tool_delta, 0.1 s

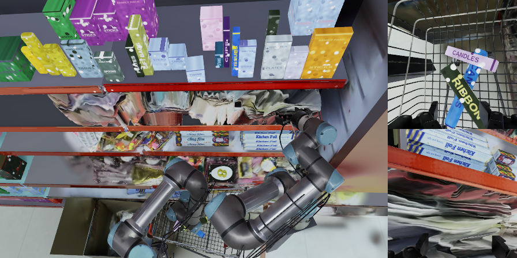R 308 1119 722, -24 62 75, -96 -3 -28, 88. L -249 2033 462, -8 97 -24, 19 25 95, 62. Camera 1556, -9 86 50, 100 10 0

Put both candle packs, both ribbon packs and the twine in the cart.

R489534454499522503500 L536485448502498476501
